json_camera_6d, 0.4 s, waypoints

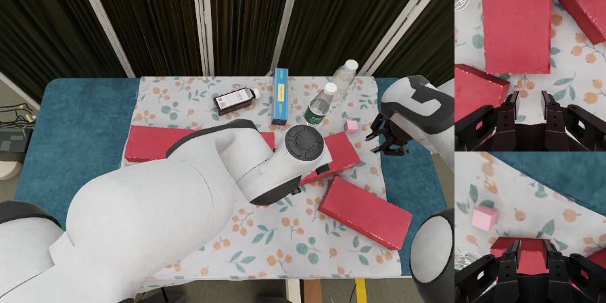R 447 -25 829, -19 33 92, 34 91 -26, 29. L 162 68 786, 9 26 96, 34 90 -27, 29. Camera 852, 1 -38 -93
{"right": {"position": [0.447, -0.025, 0.829], "rotation": [0.922, -0.264, 0.285, 0.338, 0.906, -0.255], "gripper": 0.029}, "left": {"position": [0.162, 0.068, 0.786], "rotation": [0.938, -0.348, 0.010, 0.337, 0.901, -0.272], "gripper": 0.029}}

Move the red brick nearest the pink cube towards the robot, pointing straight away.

{"right": {"position": [0.446, -0.023, 0.837], "rotation": [0.919, -0.266, 0.290, 0.341, 0.905, -0.253], "gripper": 0.029}, "left": {"position": [0.163, 0.070, 0.796], "rotation": [0.937, -0.348, 0.011, 0.338, 0.901, -0.271], "gripper": 0.029}}
